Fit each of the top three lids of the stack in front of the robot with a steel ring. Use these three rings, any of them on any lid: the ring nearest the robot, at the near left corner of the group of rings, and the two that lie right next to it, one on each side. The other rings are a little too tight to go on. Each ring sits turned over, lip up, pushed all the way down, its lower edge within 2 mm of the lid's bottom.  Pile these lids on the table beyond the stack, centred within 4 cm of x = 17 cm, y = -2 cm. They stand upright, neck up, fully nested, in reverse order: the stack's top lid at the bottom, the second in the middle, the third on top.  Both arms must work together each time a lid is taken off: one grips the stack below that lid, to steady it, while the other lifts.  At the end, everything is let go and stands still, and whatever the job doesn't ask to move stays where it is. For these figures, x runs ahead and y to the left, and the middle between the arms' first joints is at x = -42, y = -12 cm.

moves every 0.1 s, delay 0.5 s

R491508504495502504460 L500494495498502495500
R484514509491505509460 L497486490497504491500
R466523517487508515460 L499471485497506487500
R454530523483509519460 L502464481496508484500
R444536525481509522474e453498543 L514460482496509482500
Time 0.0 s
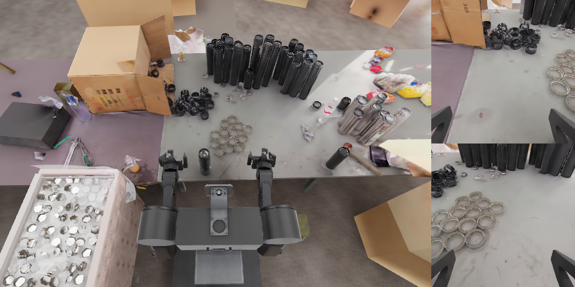C559 R562775398502536593600500498099e571786282 L446773396500534594600499500099e435785279

R444539526479510521490e461493546 L524459485495509480500
R443541526478508520500 L534458490496509479500
R462525517487505513500e479492532 L523471496500504487500e517503516
R481509507495501506500e502497515 L508485500503501496500e508501506
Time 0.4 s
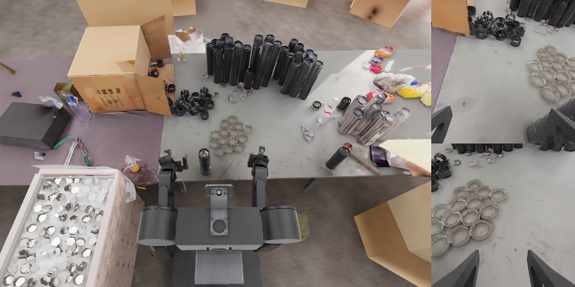C559 R556782401504551586598512488041e562787288 L450770391517542589597479491099e434785279

R484519509490504507500 L518486496497505491500
R490517509490506507500e500494522 L517488496497504491500e512502510
R486507508495501504500e505495518 L509484501503501496500e509501508
R476511511491503509500 L522485498498505490500
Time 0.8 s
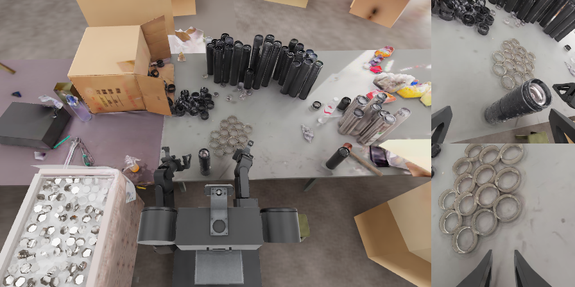C559 R536796410498572569589533468022e546785303 L460758385540543581587453483099e437786284

R488514509491505508500e500492522 L521488498497504490500e515501511
R476521517487507512500e492485534 L534478499499507486500
R479514510491503508500e497490523 L521486497498505491500e516500511
R482520511487505510500 L530482501497507486500
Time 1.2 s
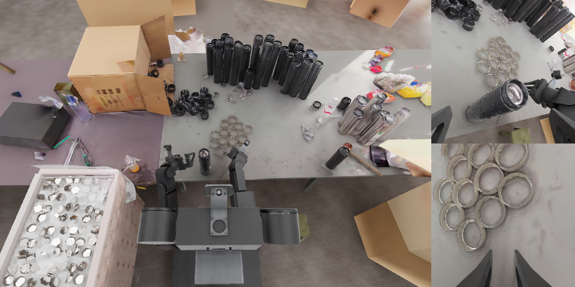C559 R530803412494580560583537459022e545783311 L465755384547542578581444481099e441786287

R477524511484508516500 L539482502494509480500
R479523511484507515500e495481533 L542482506494511478500
R484515507488505511500e504484527 L536490508492511479500
R497510502494502502500 L521498509493507485500
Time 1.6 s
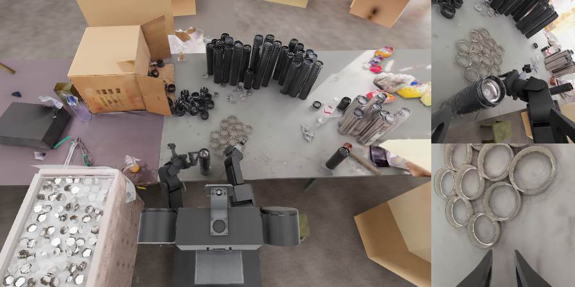C559 R523809416487586550575542448022e544779320 L474752383558538571570432479099e448787291

R507507500497501499500 L513500509494505488500e494499509
R506502501 L504500506496502493500e485500506
R505500502e507499503 L498504504
R504499502e506499504 L498501503
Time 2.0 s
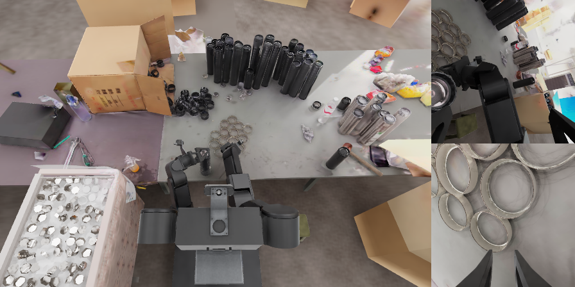C559 R514817420473589535560545434022e541774330 L489745383576525560547415476099e458786297

R506499503 L499500502
R503498503 L499500502
R500498502 L499500502
L499500502
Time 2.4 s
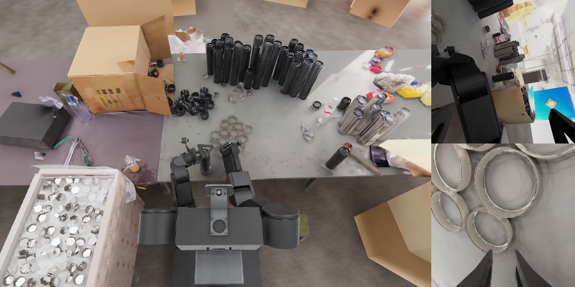C559 R513819419472590532559543432022e542772333 L495744385583516553531407480099e460786300

hold
hold
hold
hold
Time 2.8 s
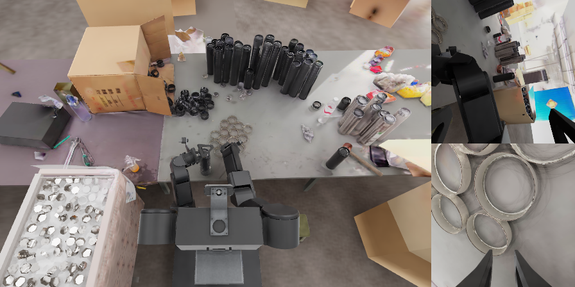C559 R514819420473591532559542432022e543772333 L495744385583517553531407480099e459786300

hold
hold
hold
hold
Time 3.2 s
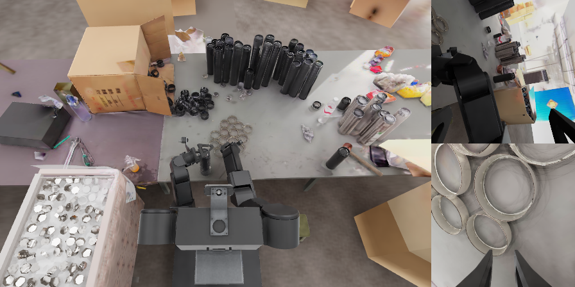C559 R515819420473591532559542431022e543772333 L494744386583517553532407480099e459786301

R498507500
R496513500
R495513498
R495510499e505498504
R493507501e507497506
R501507503
R502508502
R499508500499500500493
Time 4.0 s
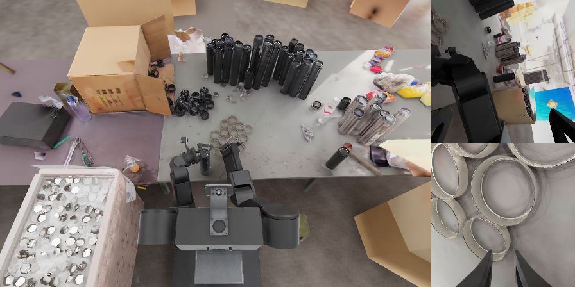C559 R515822420474591533560542432022e544772334 L494744386583517553532407480099e459786301

R498507499499500501493
R498505500e507498503
R499504500e508498504
R505504501501499497495
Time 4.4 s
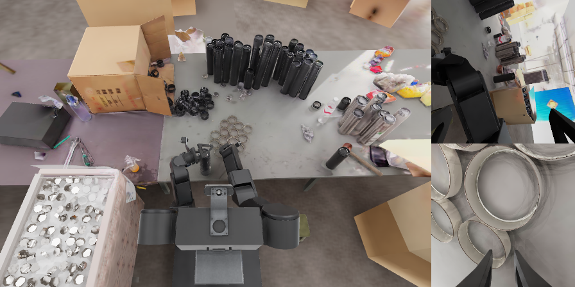C559 R513825421473591533559542431022e545771335 L494744386583517553532407480099e459786301

R503504501501500498495
R500503499500500499487
R499502498499499500490
R499502498
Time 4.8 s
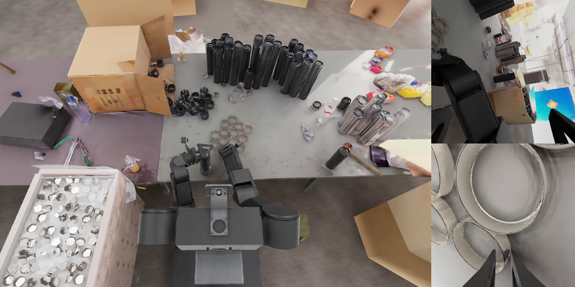C559 R512827421471590532558543431015e546770336 L494744386583517553532407480099e459786301

hold
R500502499
R500502499
R500502499
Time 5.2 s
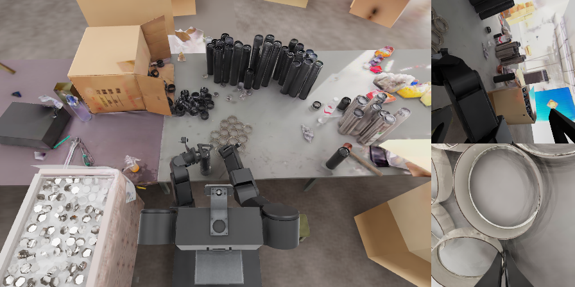C559 R513828422473591533559543431003e547770337 L494744386583517553532407480099e459786301

R500502498
R500502498
R500502498
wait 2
R500497500
R500493500
R500485501 Le478500502
R501478503 Le471500502
R503460500509499500498 L499502497501502503500
R507449493515497500498e524516478 L501498499
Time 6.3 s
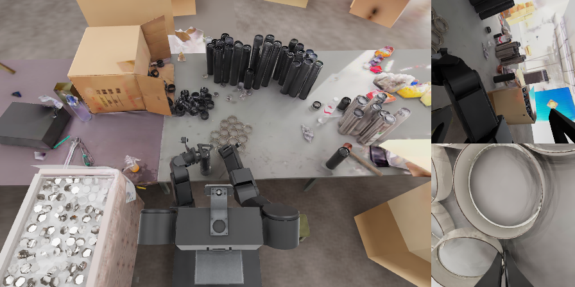C559 R513828421472591532559542431003e547770337 L494744386583517553532407480099e458786301

R506444487525494502498e532524462 L502497499e478498502
R507442486532491502498 L502498500e470497503
R502441482534490504498 L499502497500501503500
R498442479534490504498 L498499500
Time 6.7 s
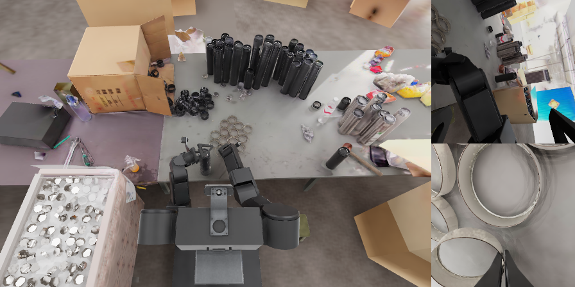C559 R513823420472591530559541431003e549771336 L494745386583519553534408480099e452786301

R500444480534491504498 L500497500
R500448479533491504498 Le481497502
R502452479532491504498 Le480497502
R504454480531491504498 L499503499
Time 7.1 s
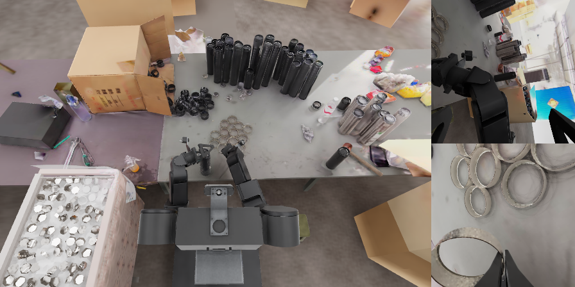C559 R516805415467577554564561453003e559778323 L495745386583519552533408480099e447785302

R505457482530492503498 L506502504
R503458483530492502498 L512503507
R499460484530492502498 L519506512
R497463485530491503498 L525509516
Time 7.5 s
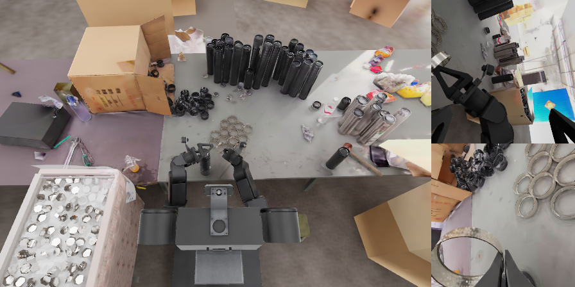C559 R514786409453543577564576497003e567784305 L494744386583517553531407480099e445785302

R495470490527491502498 L527511517
R493478497524492501498 L526512516e502496514
R491479506518495500498 L520511513e496496512
R489482511511497500498 L516510508
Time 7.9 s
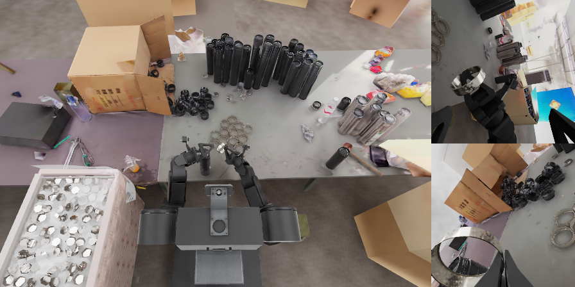C559 R514768402441502581558570540003e577784297 L496744387582518554534408479099e443784304

R492489505505499500498 L507507506
R494496502 L504506503
R496496498 L501505502
R496496498 L501504501
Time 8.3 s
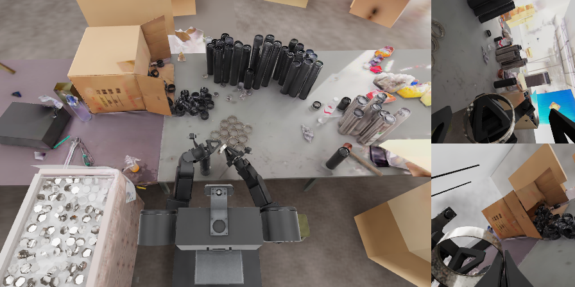C559 R512755397433470568549552571003e583781299 L505746393582517554533408479099e447784308

R496496498 L501504501
R495496498 L501504501
R496496498 L502503501
R497496498 L501502501
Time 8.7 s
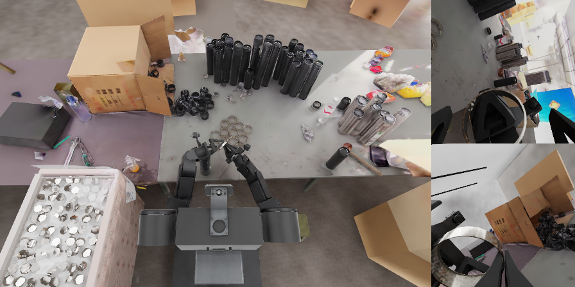C559 R511753400432466565548547574003e583780304 L507747395583518553533408479099e447783310

R498497499
R498498499
R499498499
hold
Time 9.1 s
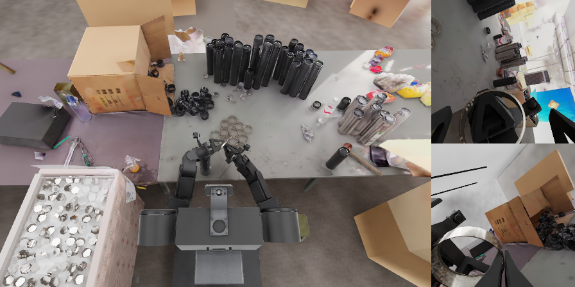C559 R511753400432467565548546574003e583780304 L508747395583517553532408479099e447783310

hold
hold
hold
hold
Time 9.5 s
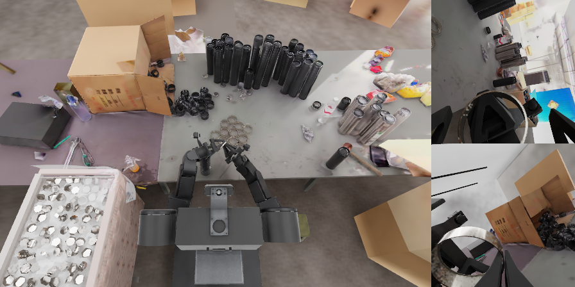C559 R510753400432466565548547574003e583781304 L508748395583517553532407480099e447783310

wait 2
L499503500499499497481
L499506500497497494481
L499507500497497495486
L499506499497499497500e501502494
L501501499e499500498
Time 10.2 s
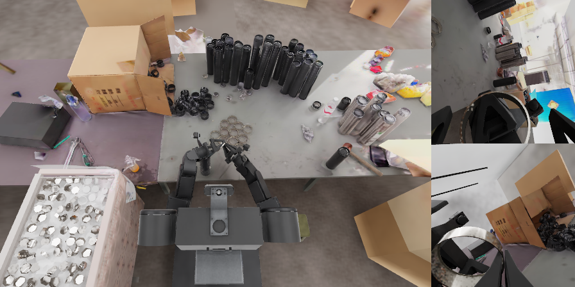C559 R510752400432466565548546575003e583781304 L508748395583517553532407480099e447783310

hold
hold
hold
L500501500500499500460
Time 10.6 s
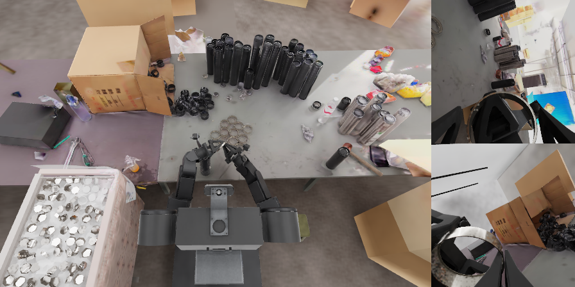C559 R510752400432466565548546575003e583781304 L508749395583515554529406482077e447783308

L500500500500499500460
L499500500500500500460
L499500500500500500460
L500500500500500500460
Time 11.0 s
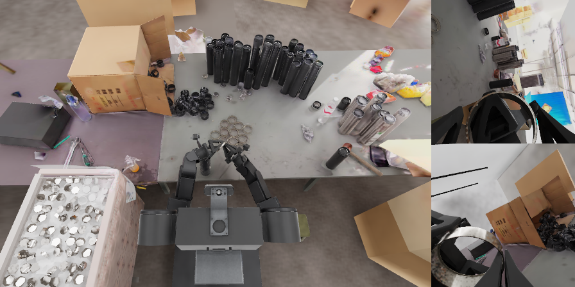C559 R510752400432466565548546575003e583781304 L508749395583514554527405483076e447784308

R500500501500500500522
R500500501500500500522
R500501500500500500517
hold
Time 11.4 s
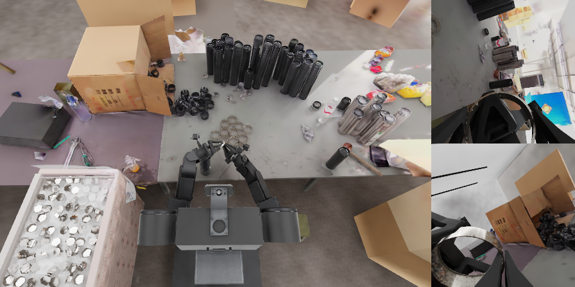C559 R510752400432466565548546574003e583781304 L508749395583514554527405483065e447784308

hold
hold
hold
R505504495
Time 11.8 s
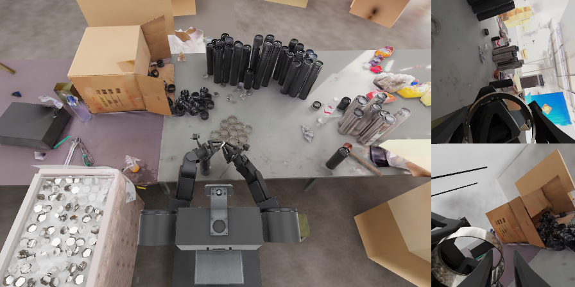C559 R510752400432466565548546574022e583781304 L508749396583514555527405483065e447784308

R511507490
R518509477500499493500 L493499502504500503490
R524513466499498485500 L486497505507500506490e476496506
R519506465499497476540 L479501505514499513490e464494504
R508497469500496471540 L478502502522500518490
R496485472502493471540 L481506499523500520490
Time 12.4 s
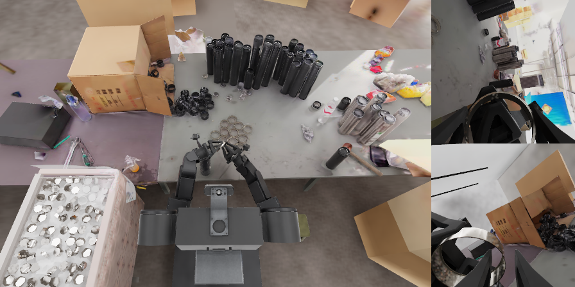C559 R510752399432465564547546575023e584780303 L508749396583514555527405483065e446783308

R490486474502492469529 L482510497523500521490
R487487482503493471518 L482515496523500522490
R486486487503493473506e505491530 L482518495523500522490
R486493493502494479500 L484520495522501521490
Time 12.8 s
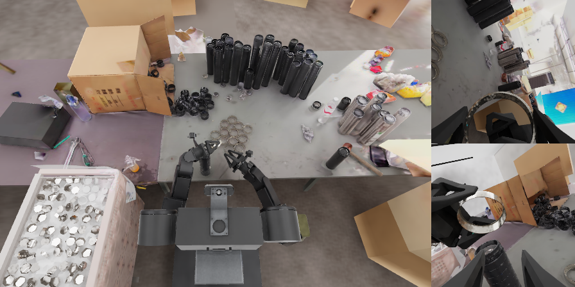C559 R515758388423487563555537575047e594777296 L502748397580515558539413468065e438782308

R487495500503496486500 L483521495522500521490
R493499501501498492500 L485523495521500520490
R495496501 L487524494519501519490
R499497500 L492524496512500514490
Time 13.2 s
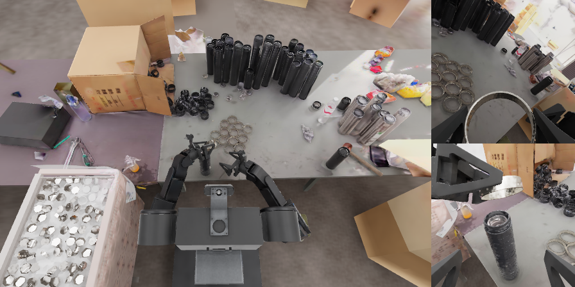C559 R512758380420524555559513580085e601773300 L495749396575515565562447441065e423779306

R499497500 L494522497506500508490
R499497500 L499514497502501503490
R499497500 L499510498
R499497500 L499505500
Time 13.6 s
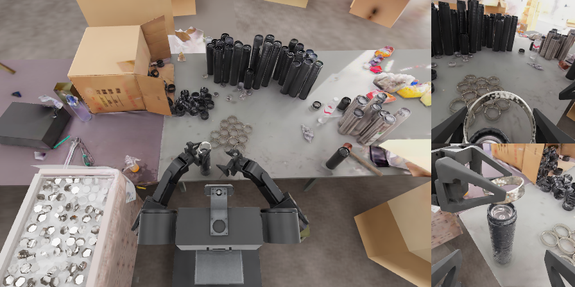C559 R509758379424539552556501583085e601771308 L488755395570512571572492431065e412774302

R499497500 L500503499
R499498500 L499504499
L500503499
L500502499
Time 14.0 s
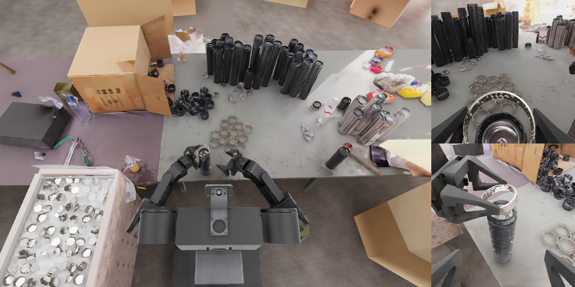C559 R509758379424539552556501583085e601771309 L487760394568512572572506431065e408773300

hold
hold
hold
hold
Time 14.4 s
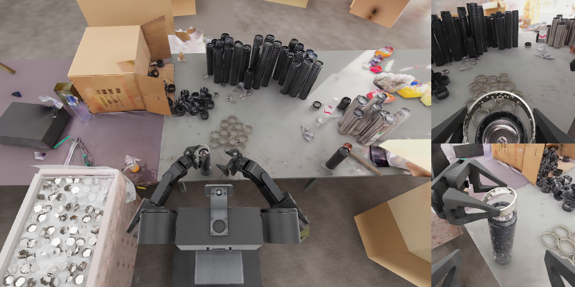C559 R508757379423538552556500583085e600771309 L487761394568512572572506431065e408773300

hold
L500502499502500499490
L501504498503500498490
L501508499504500498490
L501508501505500497490
L502508503503499499490
L502509504
L503505503
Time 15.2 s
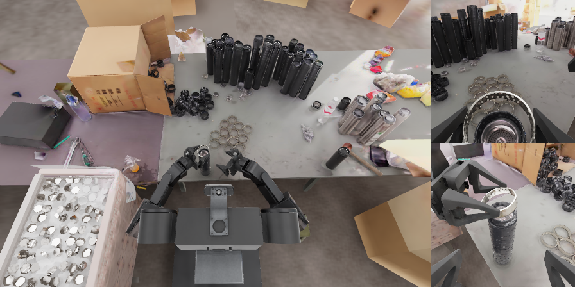C559 R508757379423538552556500583085e600771309 L487761394569510572572506430065e408773299

L504504503
L504503503
L504503503
L504503503
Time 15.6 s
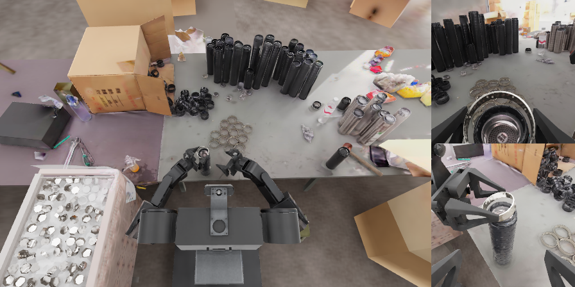C559 R508757379423538552556500583085e600771309 L486764394569505572572508431065e408773297

L504502502
L504501501
L503503501
L503505502499500500490
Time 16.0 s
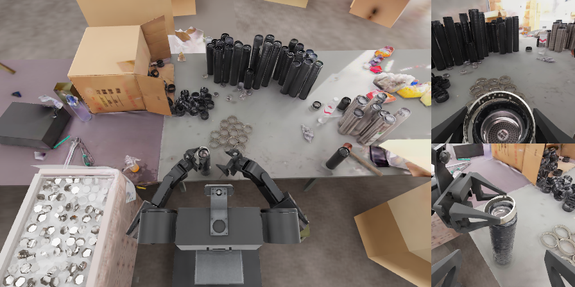C559 R508757379423538552556500583085e600771309 L486766394569505573572508431065e408774297

L503507501
L503504501
L504501501
L504500501
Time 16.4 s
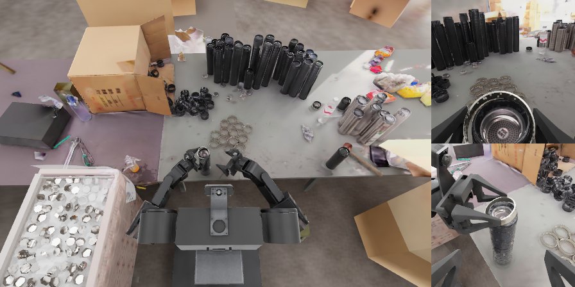C559 R508757379423538552556500583085e600771309 L486767395569504573572508431065e408774297

L504500501
L503500500
L504500500
L503500500
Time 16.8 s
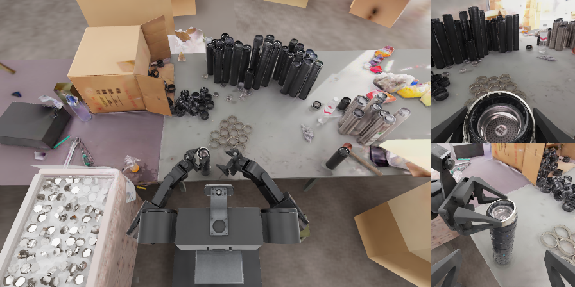C559 R508757379423538552556500583085e600771309 L486768395569506573572508431065e409774297

hold
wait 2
L499495498
L498491496
L498488497
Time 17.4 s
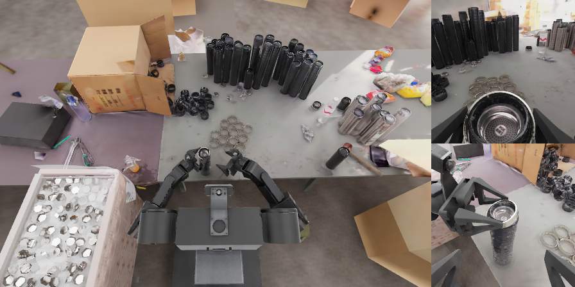C559 R508757379423538552556500583085e600771309 L487768395569505573572507431065e409774297

L497485498502500499490
L498486500503500499490
L499488501
L499491503
L499493503
L498495503
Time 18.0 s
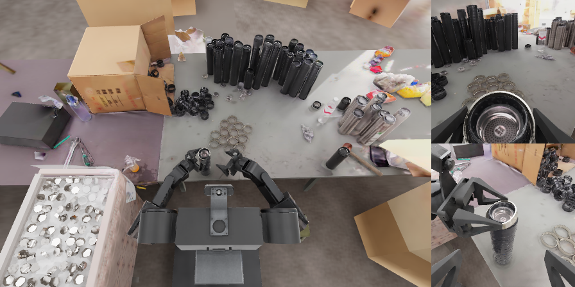C559 R508757379423538552556500583085e600771309 L488768394569507572572507431065e409774297

L498496504
L497497504
L497500504
L498500503
L499501502
L499502501500500500490
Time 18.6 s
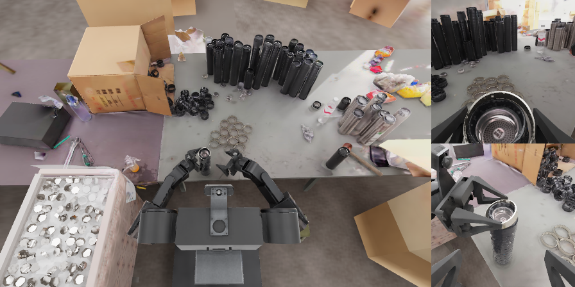C559 R508757379423538552556500583085e600771309 L488767394569506572572507431065e409774297

L499503501498500501490
L499502501
hold
hold
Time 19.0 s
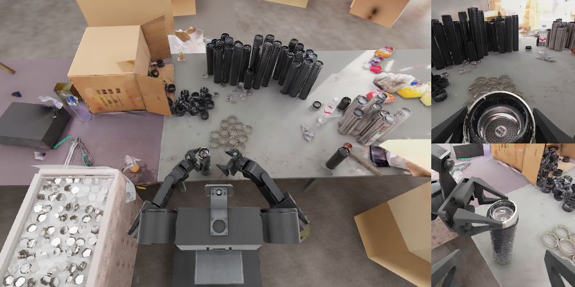C559 R508757379423538552556500583085e600771309 L487768395569505572572508431065e409774297

hold
L498495499
L497490496
L498486496502500499490
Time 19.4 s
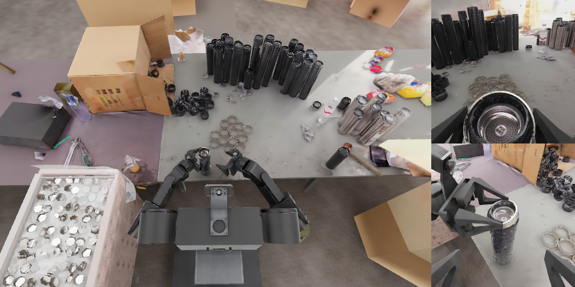C559 R508757379423538552556500583085e600771309 L487769395569506572572508431065e409774298

L498484498504500498490
L499488500503500498490
L499490501
L500491502
L499494502
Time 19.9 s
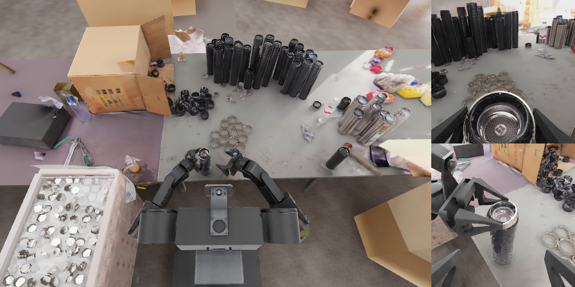C559 R508757379423538552556500583085e600771309 L488768395569508572572507431065e409774298

L499496502
L498497502
L497499503
L497501502
L497503502
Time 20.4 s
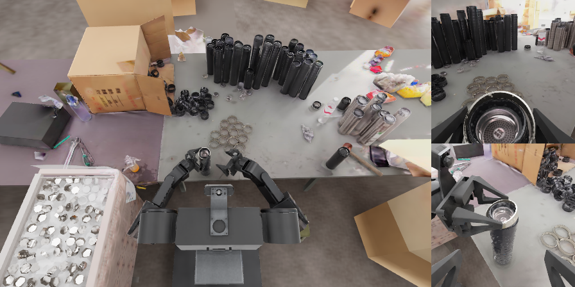C559 R508757379423538552556500583085e600771309 L488767394569506572572507431065e409774298

L498504502
L499503501500500501490
L499503501
hold
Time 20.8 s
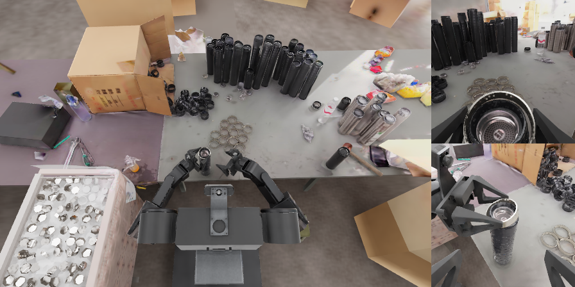C559 R508757379423538552556500583085e600771309 L488767394569505572572507431065e409774298

hold
hold
hold
hold
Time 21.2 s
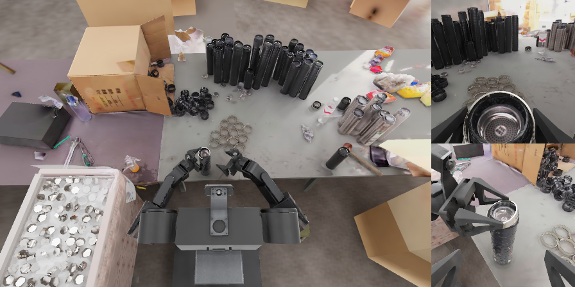C559 R508757379423538552556500583085e600771309 L488768395569505572572507431065e409774298

hold
L498496498
L497492495
L498487496
L498485497502500498490
L499485499503500498490
L500488500
L500489501
L500491501
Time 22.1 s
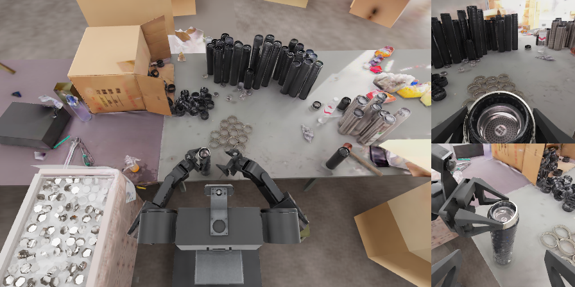C559 R508757379423538552556500583085e600771309 L488769395569507572572507431065e409774298

L500492502
L499494502
L499495502
L499497502
L499499501
L500499501
L500500500500500500490
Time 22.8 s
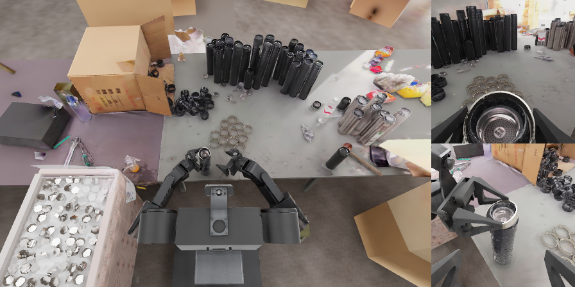C559 R508757379423538552556500583085e600771309 L488768394569506572571507430065e409774298

L499502500499500501490
hold
hold
hold
